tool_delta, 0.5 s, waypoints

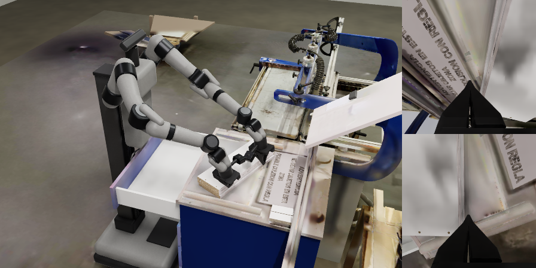R 120 1133 1268, 19 95 23, 72 2 -69, 0. L 288 1132 1424, 20 98 -6, -71 19 68, 0. Camera 1166, 0 56 83, 100 0 0

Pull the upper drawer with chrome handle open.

R498503508498500499500 L501501509500500500500
